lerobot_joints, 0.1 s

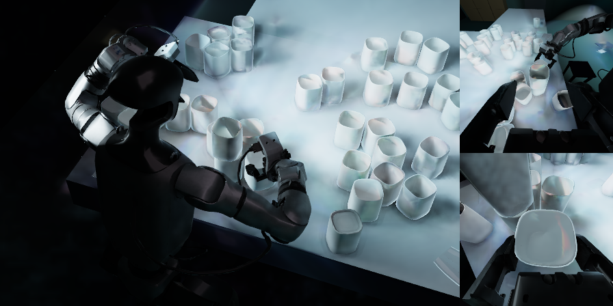R joints -37 -59 41 -5 47 21 30, 304 -85 89, 36 72 -59, 89 -46 -1, 72. L joints -42 68 9 -20 -43 60 -73, 264 113 270, 22 -87 -44, -97 -26 2, 79. Camera -559 -606 1220, 55 40 -74, 58 -81 0
{"right_j1.pos": -37.0, "right_j2.pos": -59.3, "right_j3.pos": 40.9, "right_j4.pos": -4.7, "right_j5.pos": 47.1, "right_j6.pos": 20.8, "right_j7.pos": 30.2, "right_grip.pos": 90, "left_j1.pos": -41.9, "left_j2.pos": 67.6, "left_j3.pos": 9.3, "left_j4.pos": -20.0, "left_j5.pos": -42.6, "left_j6.pos": 59.7, "left_j7.pos": -72.6, "left_grip.pos": 99}

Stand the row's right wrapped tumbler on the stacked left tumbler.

{"right_j1.pos": -39.3, "right_j2.pos": -63.8, "right_j3.pos": 38.7, "right_j4.pos": -7.5, "right_j5.pos": 50.8, "right_j6.pos": 23.9, "right_j7.pos": 32.5, "right_grip.pos": 39, "left_j1.pos": -41.9, "left_j2.pos": 67.6, "left_j3.pos": 9.3, "left_j4.pos": -20.0, "left_j5.pos": -42.6, "left_j6.pos": 59.7, "left_j7.pos": -72.6, "left_grip.pos": 100}
